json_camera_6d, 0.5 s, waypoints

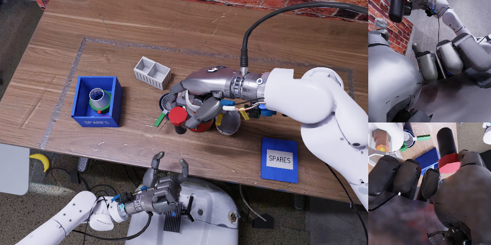R -5 -15 582, -38 61 70, 41 79 -46, 39, tips -53 -139 232, -52 -188 233, -20 -138 138, 3 -141 131, 16 -149 122. L -37 99 682, 12 -84 -54, 92 29 -26, 47, tips -74 143 214, -73 199 215, -36 150 119, -14 155 117, 2 161 108. Camera 810, 0 -36 -93
{"right": {"position": [-0.005, -0.015, 0.582], "rotation": [0.830, -0.108, 0.547, 0.408, 0.787, -0.463], "gripper": 0.039, "thumb": [-0.053, -0.139, 0.232], "index": [-0.052, -0.188, 0.233], "middle": [-0.020, -0.138, 0.138], "ring": [0.003, -0.141, 0.131], "little": [0.016, -0.149, 0.122]}, "left": {"position": [-0.037, 0.099, 0.682], "rotation": [-0.373, 0.464, -0.804, 0.920, 0.295, -0.257], "gripper": 0.047, "thumb": [-0.074, 0.143, 0.214], "index": [-0.073, 0.199, 0.215], "middle": [-0.036, 0.150, 0.119], "ring": [-0.014, 0.155, 0.117], "little": [0.002, 0.161, 0.108]}}

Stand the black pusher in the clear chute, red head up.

{"right": {"position": [0.049, -0.125, 0.549], "rotation": [0.788, -0.159, 0.594, 0.437, 0.825, -0.359], "gripper": 0.000, "thumb": [-0.053, -0.139, 0.232], "index": [-0.052, -0.188, 0.233], "middle": [-0.020, -0.138, 0.138], "ring": [0.003, -0.141, 0.131], "little": [0.016, -0.149, 0.122]}, "left": {"position": [-0.036, 0.098, 0.682], "rotation": [-0.373, 0.465, -0.803, 0.920, 0.295, -0.257], "gripper": 0.049, "thumb": [-0.074, 0.143, 0.214], "index": [-0.072, 0.198, 0.215], "middle": [-0.036, 0.150, 0.119], "ring": [-0.014, 0.155, 0.117], "little": [0.002, 0.161, 0.108]}}
